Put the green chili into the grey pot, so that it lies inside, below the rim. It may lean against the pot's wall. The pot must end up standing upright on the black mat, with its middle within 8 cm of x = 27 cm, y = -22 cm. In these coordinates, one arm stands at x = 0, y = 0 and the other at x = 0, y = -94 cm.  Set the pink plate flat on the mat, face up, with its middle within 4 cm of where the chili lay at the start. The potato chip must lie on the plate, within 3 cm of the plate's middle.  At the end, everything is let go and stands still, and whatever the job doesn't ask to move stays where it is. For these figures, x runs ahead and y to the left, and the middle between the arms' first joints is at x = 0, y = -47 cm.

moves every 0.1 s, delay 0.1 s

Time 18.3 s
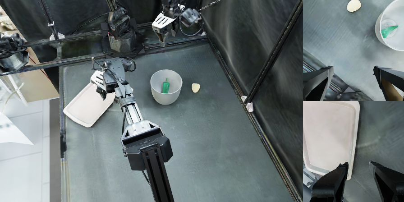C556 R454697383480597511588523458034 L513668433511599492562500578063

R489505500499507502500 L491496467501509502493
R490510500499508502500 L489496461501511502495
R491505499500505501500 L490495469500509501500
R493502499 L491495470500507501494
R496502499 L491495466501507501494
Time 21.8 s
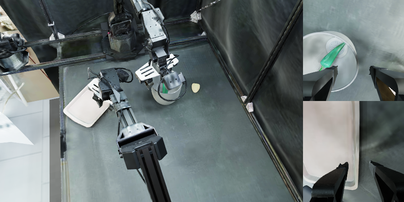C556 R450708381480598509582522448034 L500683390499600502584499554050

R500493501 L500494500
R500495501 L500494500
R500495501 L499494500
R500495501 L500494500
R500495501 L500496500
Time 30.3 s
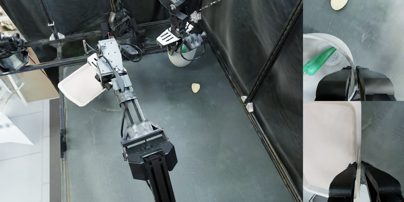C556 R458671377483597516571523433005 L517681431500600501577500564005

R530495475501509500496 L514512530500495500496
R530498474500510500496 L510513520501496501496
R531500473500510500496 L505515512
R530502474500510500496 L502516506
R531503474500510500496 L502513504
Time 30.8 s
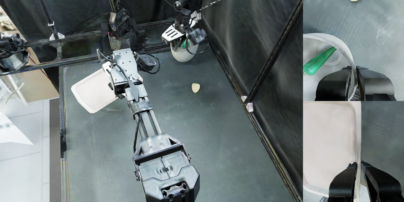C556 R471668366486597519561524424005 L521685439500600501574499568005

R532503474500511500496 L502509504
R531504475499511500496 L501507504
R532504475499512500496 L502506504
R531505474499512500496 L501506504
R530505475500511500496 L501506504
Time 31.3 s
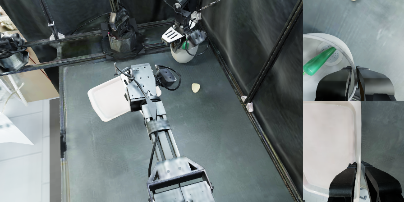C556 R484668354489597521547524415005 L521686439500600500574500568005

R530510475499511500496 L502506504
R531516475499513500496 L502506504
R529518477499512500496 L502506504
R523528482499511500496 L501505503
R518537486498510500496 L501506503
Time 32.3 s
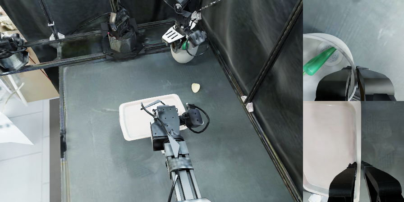C556 R502685339496596526520527406005 L521687440500600501574500568005

R502541498497503499496 L500503502
R502536498497503499496 L500503502
R501531498497502500496 L500503502
R501528497497502500496 L500503502
R500522497497501500496 L501503502
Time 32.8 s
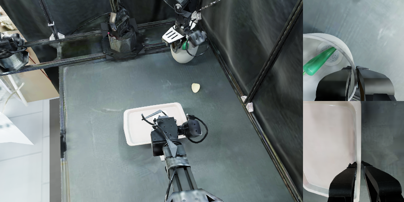C556 R503696339497596527515527405005 L521687440499600501574500568005

R500520497497501500496 L500503502
R500520497497501500496 L501501502
R500521497496500499496
R500521497496500500496
R500521497496500500496
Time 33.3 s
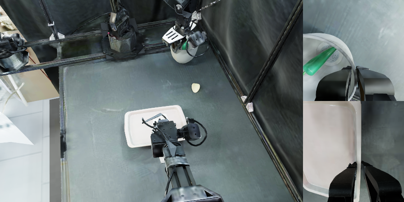C556 R503700339497596527514527405005 L521687440499600501573500568005

R500518496497500500496
R500515497497500499496
R500513497497500499496
R500512497497500500497
R500511497496500500496
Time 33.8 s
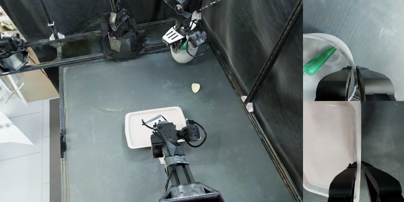C556 R503702339497596527514528405005 L521688440499600502573500568005

R500512496496500500496
R500512496496500499496
R500511497497500500496
R500511497497500500496
R500510498
R500511497497499499496
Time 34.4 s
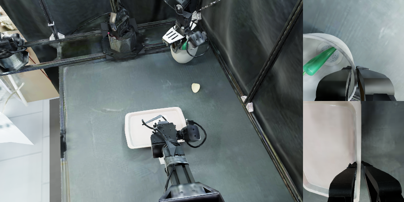C556 R503702339497596527513527405005 L521688440499600502573500568005

R500510497497499499496
R500511497497500500496
R500511497497500500497
R500511497497500500496
R500511497497500499496
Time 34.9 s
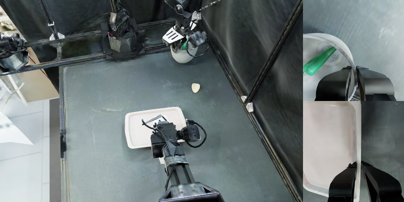C556 R503702339497596527514527405005 L521688440499600502574500568005

R500511496497500499496
R500511496496499500496
R500511497496499500497
R499511497497500500496
R500510498
R500510497497500500497
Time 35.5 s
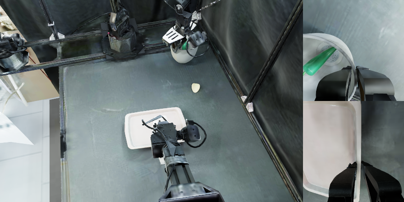C556 R503703339497596527514527405005 L521688440499600502574500568005

R500511497497500500496
R500511497497500500497
R501510497497500499497
R501511497497500499496
R500511497497500499497
R499511497496500500497
R500511497496500500496
R500510497497500500496
R500510498
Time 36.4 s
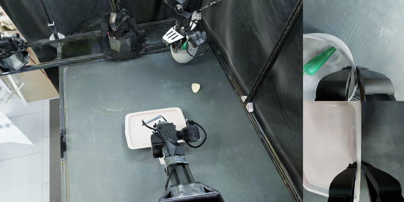C556 R503703339497596527514527405005 L522688440499600502574500568005

R500510498
R500510497497500500497
R500510497497500500496
R500508497
R500508497
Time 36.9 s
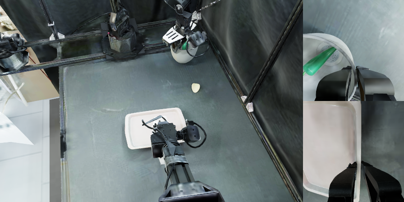C556 R503703339497596527514527405005 L522688440499600502574500568005

R500508497
R500517497 L499507500
R500526496 L499515500
R500529496 L498518500
R500527497 L496519501
R500524496 L496517501
R500522496 L496517502
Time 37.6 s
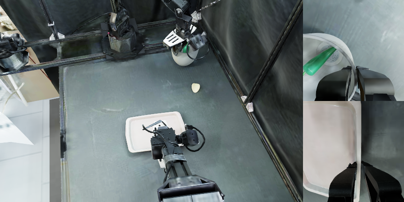C556 R503710338497596527514527405005 L523692440500600501574499568005

R500516496497500499526 L495512502500499501525
R500511497497500500526 L495507502500499501525
R500509497498500500519 L494505503501499501518
R500509496 L494505502
R500509495497500500500 L495504502
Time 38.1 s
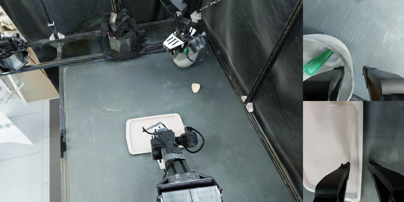C556 R503713339497596527514527405028 L523694439501600501574499568028

R500509495497500500500 L494504502
R500509495497500500500 L494504502
R500496495497500499500 L494490502
R501483495497500499500 L495476501
R505467505499496498500 L496459501498495498500
R508456517502492497500 L497450501496490494500
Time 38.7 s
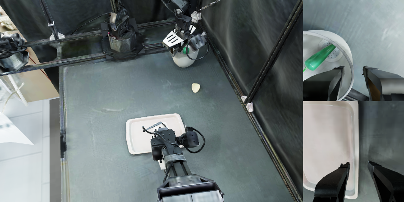C556 R503709337498597525515525404029 L522690440500600502573499568028

R515464526503488496500 L496454505494487493500
R521475532503487495500 L494461507494486493500
R521484531503489495500 L495470507495487493500
R521493532502489494509 L494475509495487494500
R521497535502487494509 L493478511495487495500
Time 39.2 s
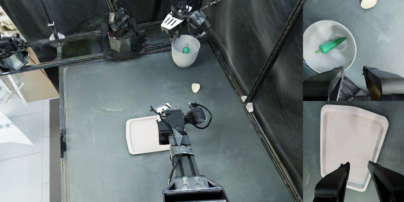C556 R510696348499595530534528410031 L520673443510599495559498581028

R521500533502488494505 L493481511495488495500
R522500534502488494506 L493487510497491497500
R522500536503487493506 L492492510498494499500
R519500532502489494500 L493497509499495501500
R521500533502489494505 L495500506500497501500
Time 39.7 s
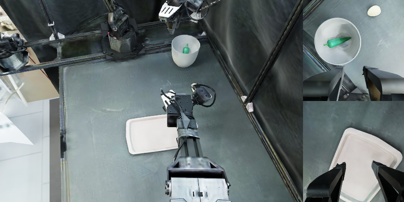C556 R517695360501594533554528420042 L519665446518598491548499588028

R523499536502487493505 L495503502
R520499531502489494500 L496504501
R520499531502489494505 L496505500
R521499534503487493505 L496505500
R518499529502489494500 L497505500
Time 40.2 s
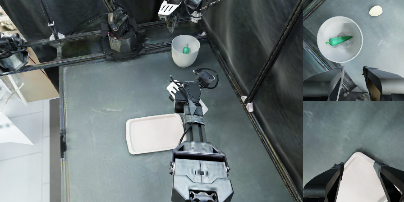C556 R526694375504593538572523435050 L518664448519598491546499589028

R520499531502489493500 L496505500
R521498534502487492500 L496505500
R518498529502489493500 L496505500
R520500529502489493500 L496505500
R522500534502487492500 L497505500
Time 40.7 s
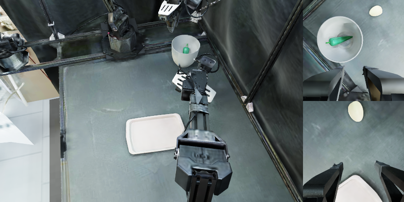C556 R534693387506591541586516452052 L518664448519598491546499589028

R518501528502490494500 L498503500
R517505529502489493500 L497503499
R516509530502488492500 L497503499
R514508526502490494500 L498503500
R511510521502492495500 L498503499
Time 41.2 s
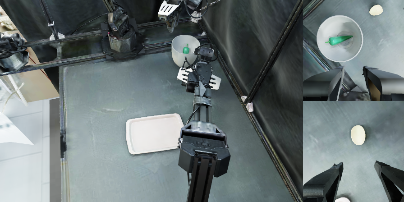C556 R540695399508589544595507470052 L518664448518598492546499589028

R509511518502493495500 L497503499
R507512517502494496500 L498503500
R506509515502495497500 L498503500
R505505511502496498500 L497503499
R505504509 L498503500
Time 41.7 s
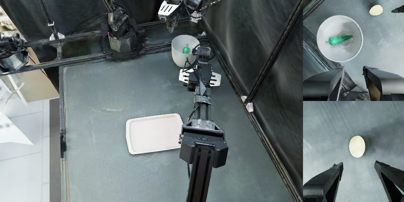C556 R543701405508588546598501481052 L518664448518598492546499589028

R504504509 L498503499
R503505509 L498503499
R503505508 L498503500
R503505508 L498503499
R503503508 L498503499
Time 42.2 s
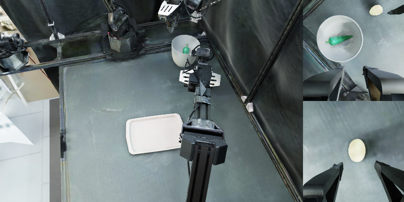C556 R543704407508588546598500483052 L518664448518598492546499589028

R503501506 L498503499
R503498505 L498503499
R503497505 L498503499
R503497505 L498503499
R503497504 L498503500
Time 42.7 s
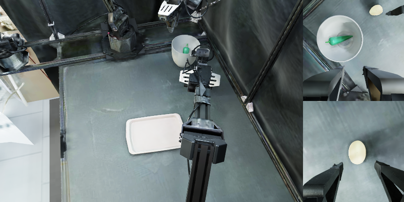C556 R544705408508588546598500483052 L518664448518598492546499589028

R502498503 L498503499
R502498503 L497503499
R502497504 L498503500
R502498503 L498503499
R502498503 L498503499
R502498503 L498503500
R502499503 L498503499
R502498503 L497503499
R503498503 L498503499
R503498503 L498503499
R502497503 L498503500
R501499502 L498503499
R501499502 L498503499
R501498502 L498503500
R501498502 L498503499
R501499502 L498503499
R501499502 L498503500
R501498502 L498503499
R501499502 L497503499
R501499502 L498503500
R502506507501501500500 L498503499
R502512511501502500500 L497503499
R502516513 L498503499
R500515512 L498503500
R499511511 L498503500
